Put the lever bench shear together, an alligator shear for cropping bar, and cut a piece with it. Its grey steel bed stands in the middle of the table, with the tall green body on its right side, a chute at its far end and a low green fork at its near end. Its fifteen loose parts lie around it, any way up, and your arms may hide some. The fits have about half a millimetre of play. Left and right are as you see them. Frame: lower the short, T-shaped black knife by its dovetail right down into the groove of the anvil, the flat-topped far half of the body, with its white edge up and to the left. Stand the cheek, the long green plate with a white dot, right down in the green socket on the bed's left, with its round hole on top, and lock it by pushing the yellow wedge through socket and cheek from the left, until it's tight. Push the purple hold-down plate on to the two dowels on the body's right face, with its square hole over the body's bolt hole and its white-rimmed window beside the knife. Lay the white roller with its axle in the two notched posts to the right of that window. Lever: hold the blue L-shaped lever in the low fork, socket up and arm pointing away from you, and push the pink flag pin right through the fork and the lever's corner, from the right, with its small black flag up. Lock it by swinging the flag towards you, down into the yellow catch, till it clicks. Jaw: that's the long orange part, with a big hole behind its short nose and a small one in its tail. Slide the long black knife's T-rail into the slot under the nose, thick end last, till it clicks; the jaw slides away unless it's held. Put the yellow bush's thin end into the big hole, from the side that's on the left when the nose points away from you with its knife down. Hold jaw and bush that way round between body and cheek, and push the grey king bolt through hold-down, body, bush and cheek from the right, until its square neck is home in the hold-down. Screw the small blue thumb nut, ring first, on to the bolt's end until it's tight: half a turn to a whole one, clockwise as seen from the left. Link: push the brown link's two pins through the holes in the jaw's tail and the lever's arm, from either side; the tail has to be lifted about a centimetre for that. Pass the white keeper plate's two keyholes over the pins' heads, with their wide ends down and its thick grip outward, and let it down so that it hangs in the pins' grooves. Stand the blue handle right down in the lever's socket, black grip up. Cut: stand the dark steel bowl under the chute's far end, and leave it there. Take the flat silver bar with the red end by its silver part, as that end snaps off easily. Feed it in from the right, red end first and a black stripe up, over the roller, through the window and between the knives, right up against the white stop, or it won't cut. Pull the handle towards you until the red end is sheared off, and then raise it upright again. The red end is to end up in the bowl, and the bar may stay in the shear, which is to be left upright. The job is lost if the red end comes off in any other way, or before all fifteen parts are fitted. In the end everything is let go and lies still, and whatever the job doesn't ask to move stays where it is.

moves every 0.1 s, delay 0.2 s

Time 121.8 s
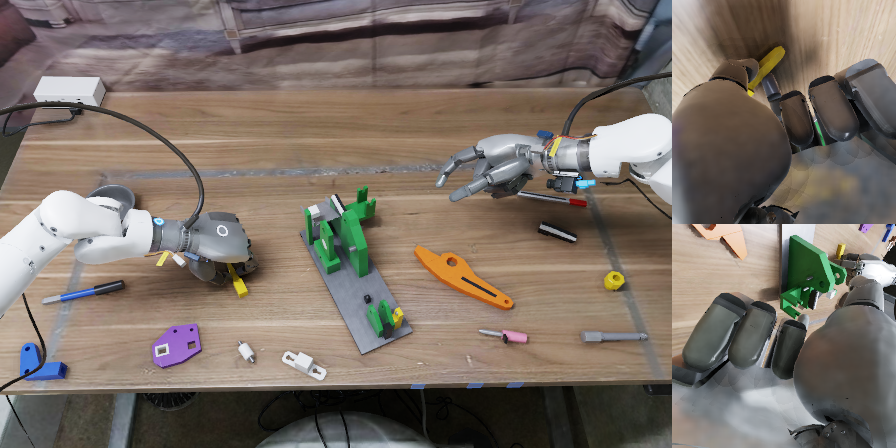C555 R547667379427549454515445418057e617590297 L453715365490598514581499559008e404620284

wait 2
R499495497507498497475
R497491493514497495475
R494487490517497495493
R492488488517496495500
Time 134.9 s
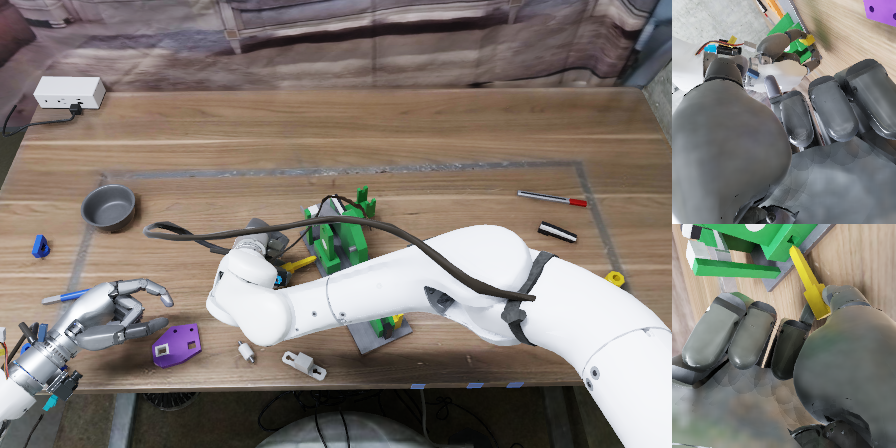C555 R476709365560577522542493410012e541615308 L436682331598521496498526597024e388621247

R500504498
R500502498
R499501498
R499501498
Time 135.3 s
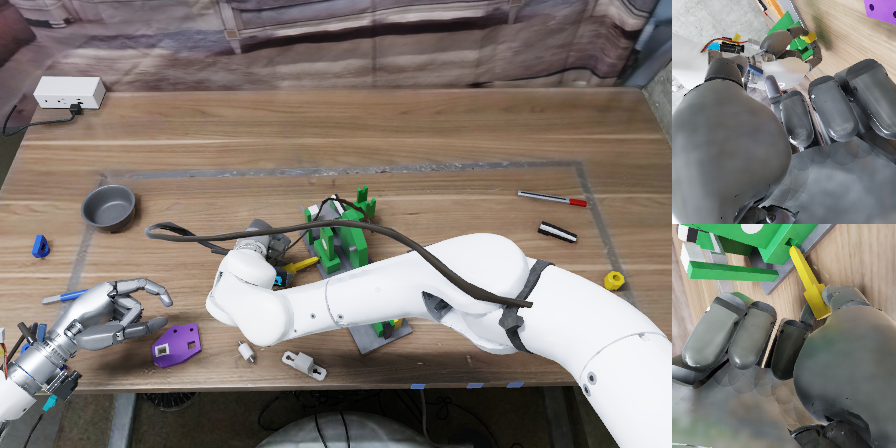C555 R477711365561576521541493409012e541617307 L436682331598521496498526597024e388621246

R499501499
hold
hold
hold
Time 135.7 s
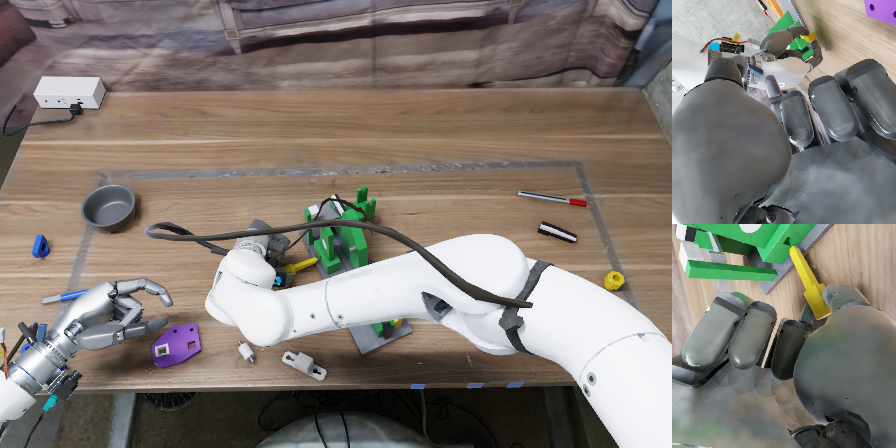C555 R477711365561577521541492409012e541617307 L436682331598521496498526597024e388622246

hold
R502499500501500501491
R503497500502500503491
R502498499
R499498500
R498498500
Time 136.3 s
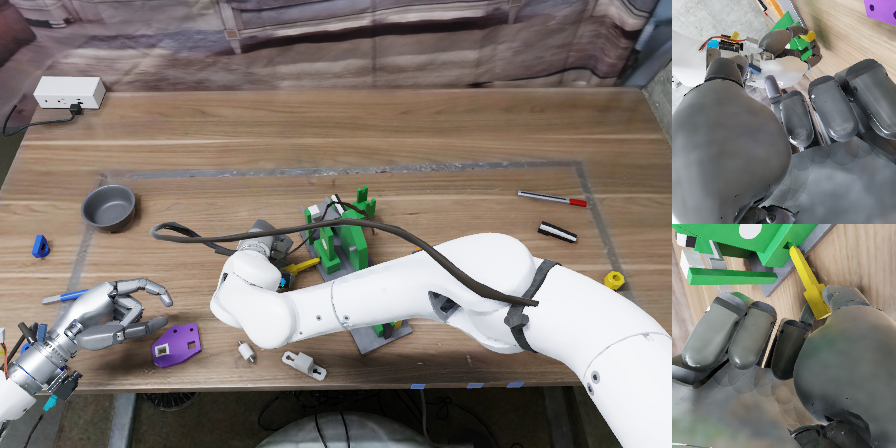C555 R478711365560578521540494409012e543618307 L436682331598521496498526597024e388622245

R499498501
R499499501
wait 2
R500498502
R500498503
R500499502
hold
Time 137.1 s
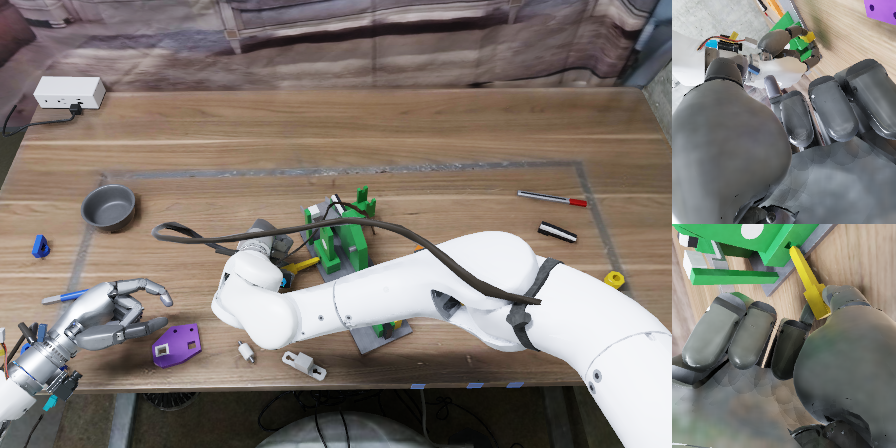C555 R478710365559578522541495409011e543617308 L436682331598521496498526597024e388622245

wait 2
R502501501
R504501501
R504501501
R503501501
R504500501
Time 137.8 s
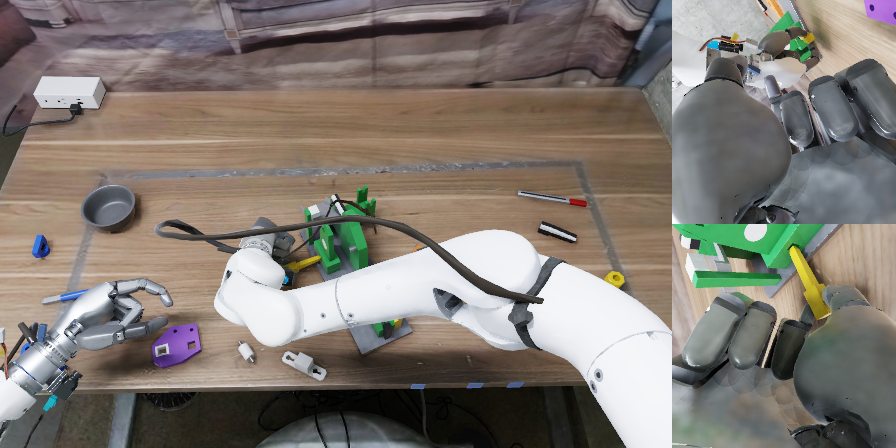C555 R479710366559578522540495409011e544617308 L436682331598521496498526597024e388622245

R506500502
R505500502
R505500502
R506500503
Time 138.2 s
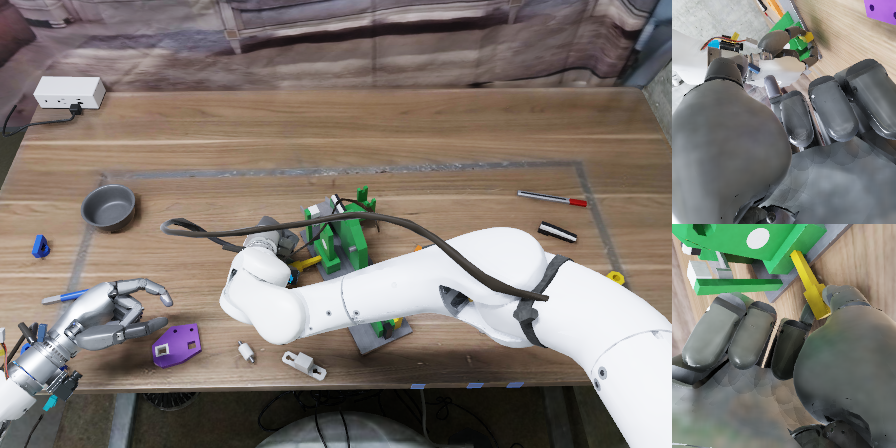C555 R480710367559578521540495409011e545617308 L436682331598521496498526597025e388622245

R505500503
R505500502
R506499503
R506500503
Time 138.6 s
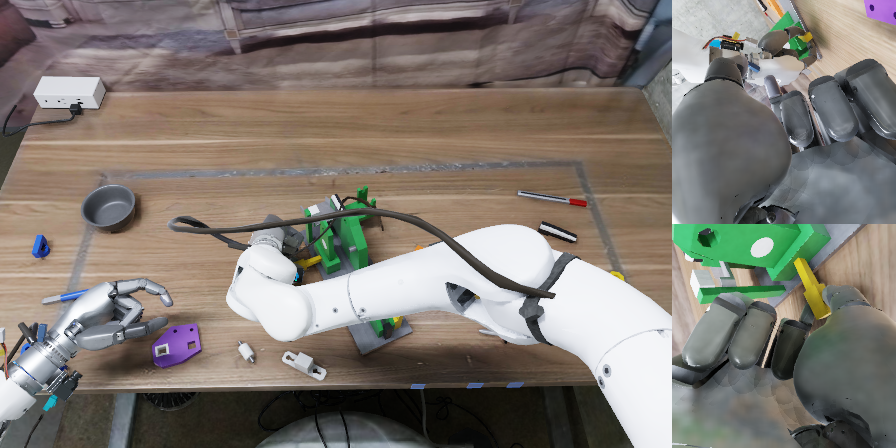C555 R482710368559578521540495409011e547617309 L436682331598521496498526597025e388622245

R505500503
R500500500
hold
hold
